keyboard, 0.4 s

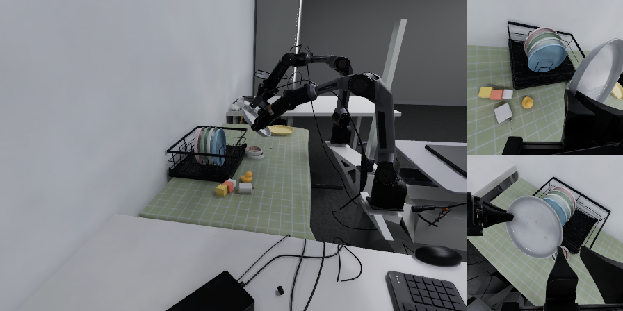R 124 264 1301, -55 80 -23, -42 -3 91, 37. L 89 339 1112, -50 65 57, 50 -32 80, 6. Camera 576, 0 39 92, 100 0 0

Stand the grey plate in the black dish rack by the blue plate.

R> a11 f12 s7 k1 q1 x1 L> a1 r1 w1 x6
